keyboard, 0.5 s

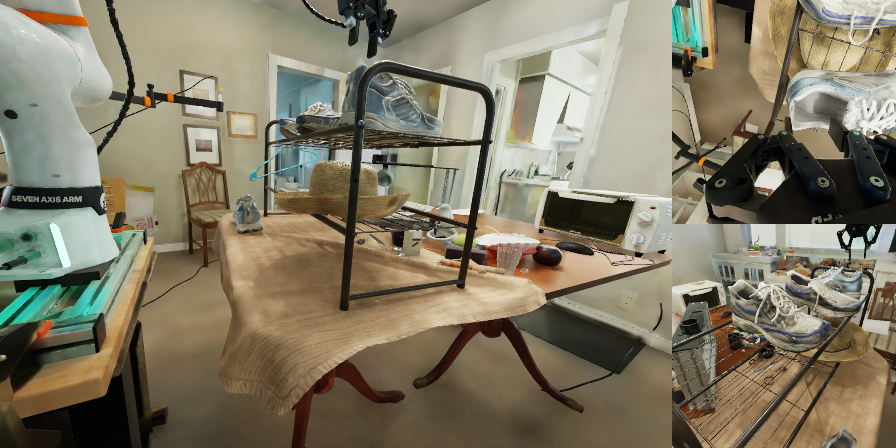R 37 -213 570, -5 98 -21, 80 17 58, 46. Camera 262, 1 23 97, 100 -6 0

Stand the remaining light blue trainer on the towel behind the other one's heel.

> s4
